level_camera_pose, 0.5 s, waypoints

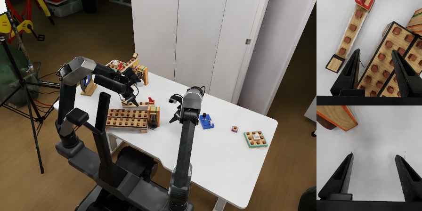R 86 991 936, -53 82 23, 51 9 85, 67. L -131 934 1006, 43 89 15, 41 -5 -91, 54. Camera 1042, 0 69 72, 100 0 0
R522748484447582523551509585067 L467734501543589515541495409054

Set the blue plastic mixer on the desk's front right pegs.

R540744488478587544590501543068 L454734529526592529583494444054
